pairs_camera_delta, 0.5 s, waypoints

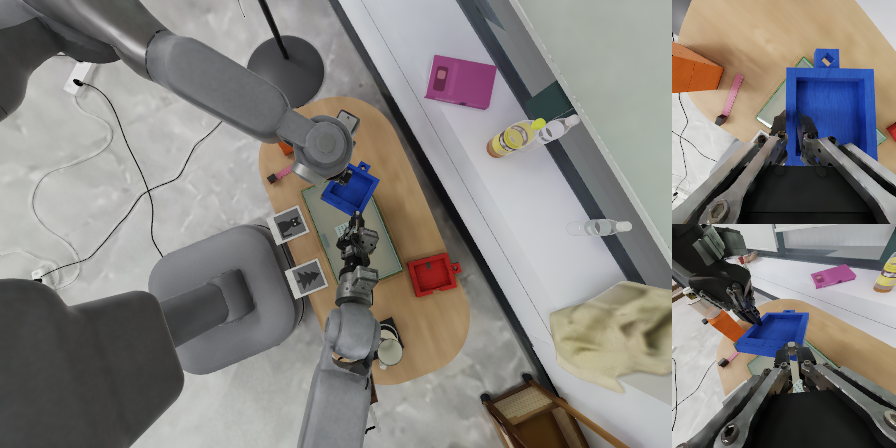R 56 -27 627, 9 -76 65, 97 21 11, 12. L 0 -135 668, 7 -6 100, 87 49 -3, 14. Camera 841, 0 -6 -100

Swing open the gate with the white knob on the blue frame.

R: position x=-40 y=+39 z=-23 rotation rx=+0.0 ry=+0.9 rz=-0.1 grip=-6 | L: position x=-1 y=-1 z=+1 rotation rx=+0.1 ry=+0.0 rz=-0.1 grip=-14
